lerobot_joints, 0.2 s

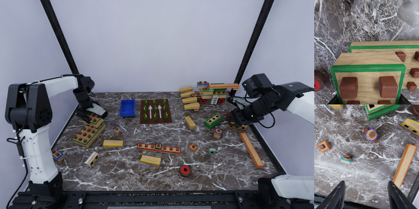R joints 19 65 65 -66 1 0, 242 -328 200, 39 11 -91, 27 -96 0, 51. L joints -6 115 95 -70 0 108, 382 373 88, 1 -1 -100, -94 35 -1, 63. Camera -179 3 660, 76 1 -65, 0 -100 -1
{"right_j1.pos": 19.1, "right_j2.pos": 64.6, "right_j3.pos": 64.7, "right_j4.pos": -66.0, "right_j5.pos": 0.9, "right_j6.pos": 0.5, "right_grip.pos": 54, "left_j1.pos": -5.5, "left_j2.pos": 115.3, "left_j3.pos": 95.1, "left_j4.pos": -69.5, "left_j5.pos": -0.1, "left_j6.pos": 107.5, "left_grip.pos": 67}

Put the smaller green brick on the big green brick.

{"right_j1.pos": 19.0, "right_j2.pos": 64.6, "right_j3.pos": 65.5, "right_j4.pos": -66.7, "right_j5.pos": 0.6, "right_j6.pos": 0.7, "right_grip.pos": 55, "left_j1.pos": -5.5, "left_j2.pos": 115.5, "left_j3.pos": 94.1, "left_j4.pos": -68.6, "left_j5.pos": -0.6, "left_j6.pos": 107.5, "left_grip.pos": 23}
